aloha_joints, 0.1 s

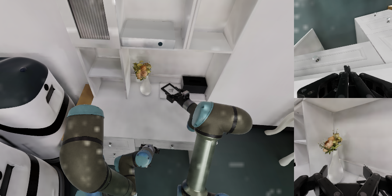R joints 81 -50 112 -233 -45 -186, 700 -89 227, 80 59 -11, 59 -81 0, 88. L joints 13 -79 154 -183 -59 -58, 340 28 34, 56 -14 -82, 24 97 0, 0. Camera -86 49 1044, 65 3 -76, 6 -100 2
[0.220, -1.382, 2.691, -3.199, -1.031, -1.005, 0.00, 1.409, -0.873, 1.954, -4.064, -0.781, -3.246, 1.00]

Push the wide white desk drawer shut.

done
